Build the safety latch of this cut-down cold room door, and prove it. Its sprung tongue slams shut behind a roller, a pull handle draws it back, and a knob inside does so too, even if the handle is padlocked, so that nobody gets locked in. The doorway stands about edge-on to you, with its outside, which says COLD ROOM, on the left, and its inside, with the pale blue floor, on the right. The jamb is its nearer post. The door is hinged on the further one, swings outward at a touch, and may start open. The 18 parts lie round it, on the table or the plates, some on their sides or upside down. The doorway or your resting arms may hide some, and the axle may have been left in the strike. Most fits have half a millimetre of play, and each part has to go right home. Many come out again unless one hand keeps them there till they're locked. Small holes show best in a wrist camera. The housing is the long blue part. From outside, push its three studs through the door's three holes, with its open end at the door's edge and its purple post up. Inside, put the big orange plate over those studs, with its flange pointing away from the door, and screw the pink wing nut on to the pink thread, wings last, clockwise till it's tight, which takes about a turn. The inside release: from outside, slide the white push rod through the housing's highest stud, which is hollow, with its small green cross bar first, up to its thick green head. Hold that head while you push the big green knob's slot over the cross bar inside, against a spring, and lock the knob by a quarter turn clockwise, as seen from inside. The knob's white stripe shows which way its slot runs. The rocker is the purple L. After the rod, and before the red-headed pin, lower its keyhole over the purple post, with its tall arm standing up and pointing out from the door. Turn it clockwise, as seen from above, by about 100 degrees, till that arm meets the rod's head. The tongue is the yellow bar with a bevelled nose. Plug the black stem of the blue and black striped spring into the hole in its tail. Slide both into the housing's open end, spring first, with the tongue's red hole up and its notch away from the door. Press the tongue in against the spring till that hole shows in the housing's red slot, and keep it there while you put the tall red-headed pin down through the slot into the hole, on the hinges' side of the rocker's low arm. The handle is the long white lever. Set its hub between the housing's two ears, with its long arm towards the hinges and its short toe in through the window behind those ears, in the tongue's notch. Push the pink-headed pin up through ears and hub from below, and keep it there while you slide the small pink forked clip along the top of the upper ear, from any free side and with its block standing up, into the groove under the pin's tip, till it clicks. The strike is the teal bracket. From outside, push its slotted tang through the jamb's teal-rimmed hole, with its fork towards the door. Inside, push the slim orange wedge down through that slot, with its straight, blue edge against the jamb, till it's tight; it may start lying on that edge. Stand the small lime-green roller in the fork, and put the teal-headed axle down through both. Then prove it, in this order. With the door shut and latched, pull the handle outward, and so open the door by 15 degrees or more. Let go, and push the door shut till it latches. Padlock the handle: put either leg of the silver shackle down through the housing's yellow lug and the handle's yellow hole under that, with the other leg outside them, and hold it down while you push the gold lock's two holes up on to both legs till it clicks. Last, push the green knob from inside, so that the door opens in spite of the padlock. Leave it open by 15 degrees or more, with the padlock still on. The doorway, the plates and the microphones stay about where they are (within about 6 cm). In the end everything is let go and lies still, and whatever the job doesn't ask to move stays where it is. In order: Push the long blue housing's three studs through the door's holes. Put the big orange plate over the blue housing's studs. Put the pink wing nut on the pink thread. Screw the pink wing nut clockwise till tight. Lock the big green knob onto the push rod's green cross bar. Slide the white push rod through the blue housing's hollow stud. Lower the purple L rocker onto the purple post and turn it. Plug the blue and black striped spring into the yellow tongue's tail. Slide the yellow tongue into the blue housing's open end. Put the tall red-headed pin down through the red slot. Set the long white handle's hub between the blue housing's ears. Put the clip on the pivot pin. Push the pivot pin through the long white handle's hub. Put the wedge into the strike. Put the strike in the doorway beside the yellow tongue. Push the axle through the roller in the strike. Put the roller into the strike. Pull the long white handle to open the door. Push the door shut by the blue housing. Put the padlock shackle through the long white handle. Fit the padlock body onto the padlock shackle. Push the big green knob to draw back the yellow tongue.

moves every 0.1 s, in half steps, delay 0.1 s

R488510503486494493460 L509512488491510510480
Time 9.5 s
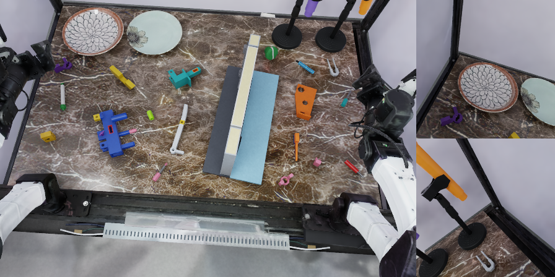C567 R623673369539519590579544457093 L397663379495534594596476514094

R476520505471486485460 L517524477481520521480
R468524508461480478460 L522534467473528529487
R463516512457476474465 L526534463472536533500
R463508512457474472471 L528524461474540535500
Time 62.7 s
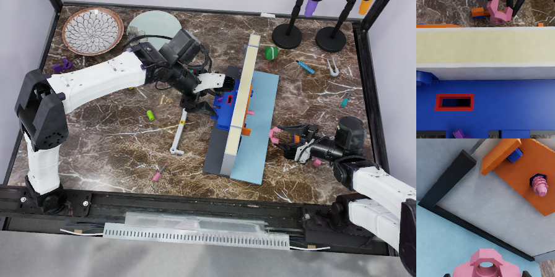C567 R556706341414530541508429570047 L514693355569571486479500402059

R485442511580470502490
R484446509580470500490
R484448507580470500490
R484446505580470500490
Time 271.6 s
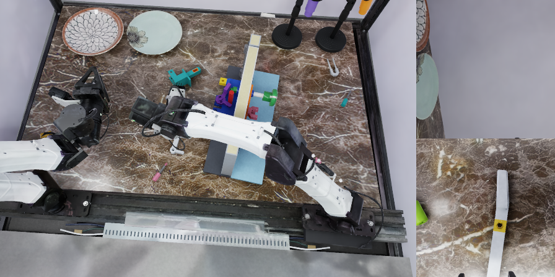C567 R484713352497587549599509490028 L433680374495500600502400500037

R528518493505502480500
R528516493505502482500
R526510495505502484500
R524502497507502486500
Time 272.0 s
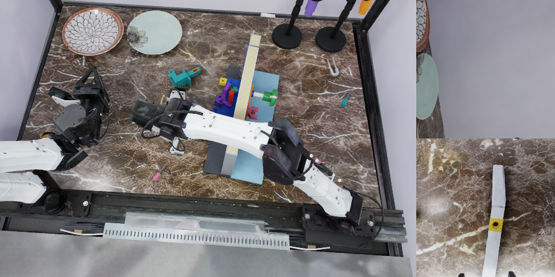C567 R485715352499588548599506490028 L433680374495500600502400500037

R522500497507502486500
R522498497507502486500
R522498497507502486500
R520498497507502488500
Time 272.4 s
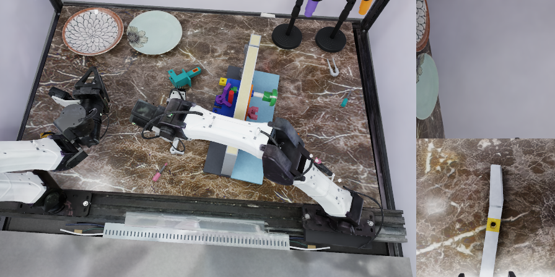C567 R486715352501587549599505490028 L433680374495500600502400500037

R514498499506502492500
R508500502504502496500
R506500502
hold
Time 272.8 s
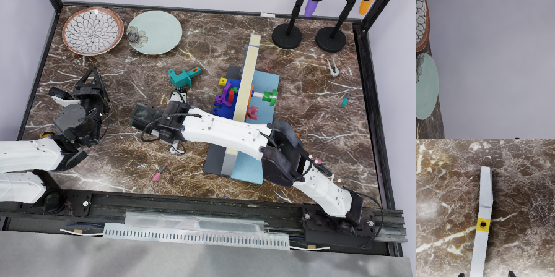C567 R487715351505586551600501490028 L433680374495500600502400500037

hold
hold
hold
hold
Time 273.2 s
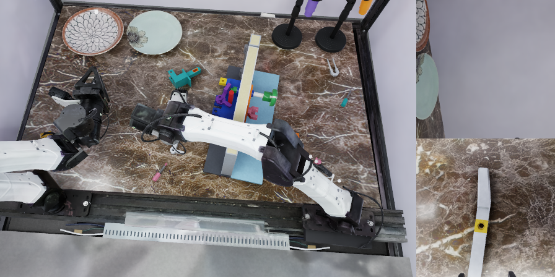C567 R488715351505586551599500490028 L433680374495500600502400500037

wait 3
R497504530498498504500
R497510560498496504500
R495512566498496506500
R496516576498496504500
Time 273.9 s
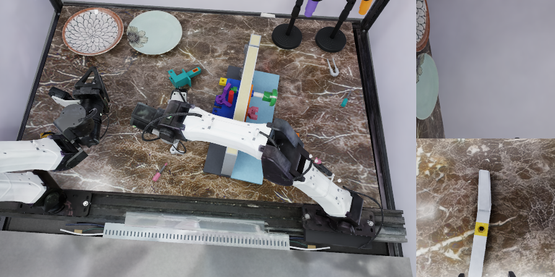C567 R488716354505586551599500490028 L433680374495500600502400500037

R492512575498496506500
R483508565500494510500
R481510559500494510500
R484518547500494508500
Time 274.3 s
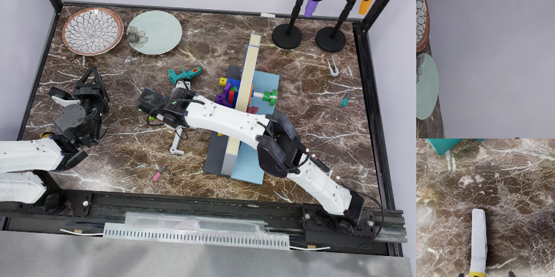C567 R490720364507586551599499488028 L433680374495500600502400500037

R486526541500494506500
R485520529500494506500
R487518525500496506500
R489522521498496504500
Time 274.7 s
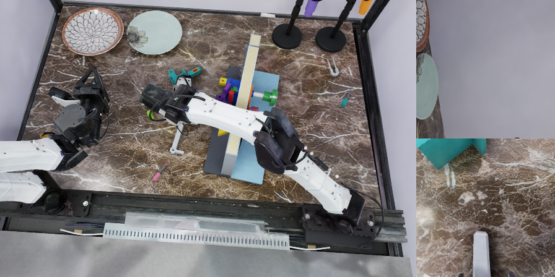C567 R490723369506585552599500489028 L433680374495500600502400500037

R493520518
R497524518
R497518518498498504500
R495516516
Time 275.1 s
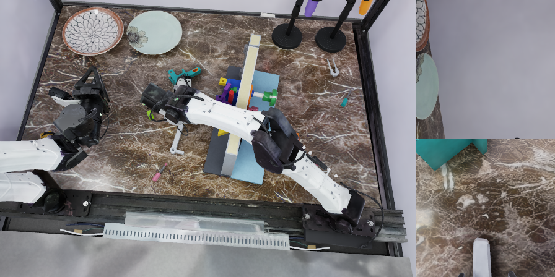C567 R490726370506585552599499489028 L433680374495500600502400500037

R497518516
R497522516498498502500
R499526516
R499522514
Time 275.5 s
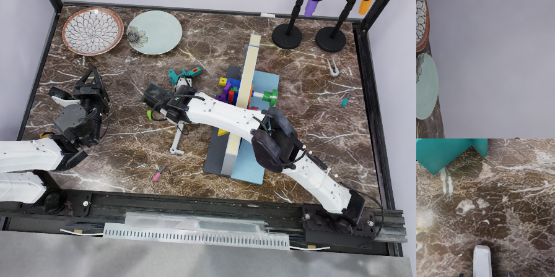C567 R490727371506585552599500488028 L433680374495500600501400500037

R497514514
R495508512
R494508510
R494508510
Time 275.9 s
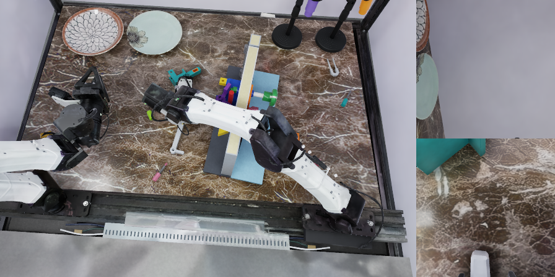C567 R491729372507585552599500488028 L433680374495500600501400500037

R494506510
R494504510
R494500506
R494498502
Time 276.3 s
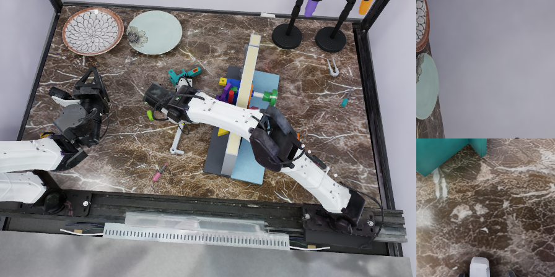C567 R491730373506585552599500489028 L433680374495500600501400500037

R494498500
R496498500
R496498500
hold
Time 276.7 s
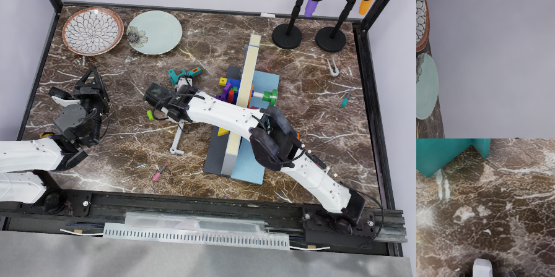C567 R490730373505586551599500489028 L433680374495500600501400500037

hold
hold
hold
hold
R500498500500500500478
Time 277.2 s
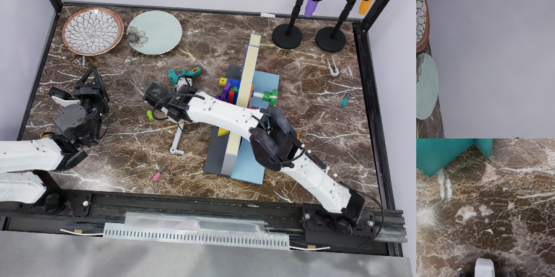C567 R490730373505586551599501489028 L433680374495500600501400500037

R500498500500500500478
R500498500500500500488
R502498500500500498493
R502498500500500498493
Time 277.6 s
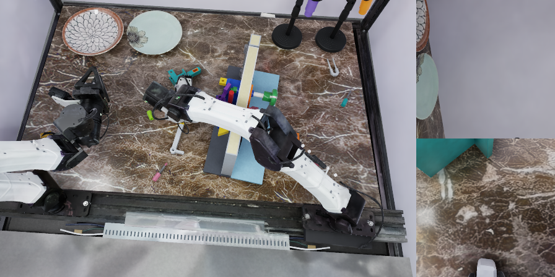C567 R490730373505586551599501489014 L433680374495500600501400500037

R502498500500500498493
R504498498
R506498498
R504498498
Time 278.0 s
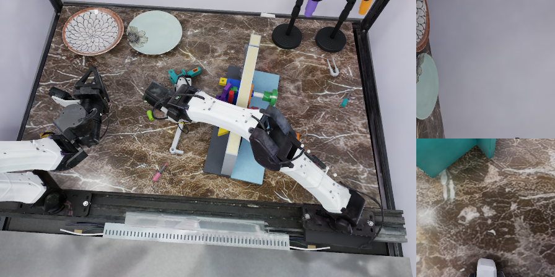C567 R490730373505586551599501490014 L433680374495500600501400500037

hold
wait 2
R506468498 L520500495497508514491
R510440496498500498490 L539498488495518530491
R502412500502498506490 L549496486496520540494
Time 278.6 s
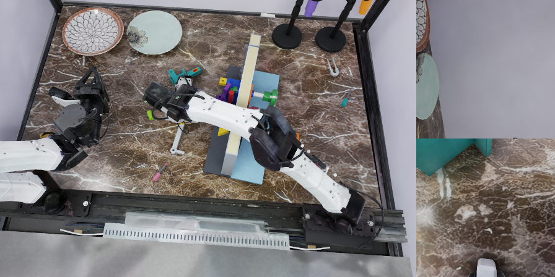C567 R490730373506586550599499490014 L433680374496500600503400500031

R492390508507498516490 L553496483496522548500
R493398510509498518490 L545502488496520546500
R489378513511496525490 L540502490496518544500
R485362517514496531490 L536500490498516542500
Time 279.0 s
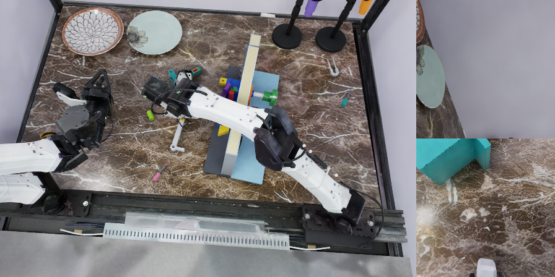C567 R490722373504586551600501490014 L440678371505501600520402500028

R483354517516496535490 L537500488498516542500
R483382515514496531490 L532502490498514536500
R483392513511496529490 L530502491500514534500
R483398511511494529490 L530500491500514536500
